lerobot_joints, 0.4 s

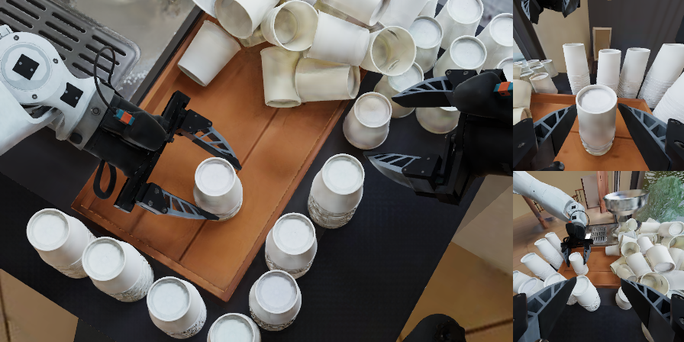R joints -29 -31 17 -98 57 24 42, 429 -60 188, 12 81 -57, 96 -25 -15, 70. L joints 23 -43 18 -63 -60 -34 -68, 366 117 67, -24 -88 -40, -97 26 -1, 62. Camera 143 28 959, 27 5 -96, 19 -98 0
{"right_j1.pos": -28.8, "right_j2.pos": -30.6, "right_j3.pos": 16.6, "right_j4.pos": -98.1, "right_j5.pos": 57.0, "right_j6.pos": 24.3, "right_j7.pos": 42.2, "right_grip.pos": 88, "left_j1.pos": 22.9, "left_j2.pos": -42.5, "left_j3.pos": 17.9, "left_j4.pos": -63.4, "left_j5.pos": -60.5, "left_j6.pos": -34.0, "left_j7.pos": -68.1, "left_grip.pos": 77}

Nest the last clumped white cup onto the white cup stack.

{"right_j1.pos": -28.8, "right_j2.pos": -30.6, "right_j3.pos": 16.6, "right_j4.pos": -98.1, "right_j5.pos": 57.0, "right_j6.pos": 24.3, "right_j7.pos": 42.2, "right_grip.pos": 89, "left_j1.pos": 20.1, "left_j2.pos": -40.5, "left_j3.pos": 17.5, "left_j4.pos": -64.6, "left_j5.pos": -60.0, "left_j6.pos": -33.4, "left_j7.pos": -70.4, "left_grip.pos": 78}
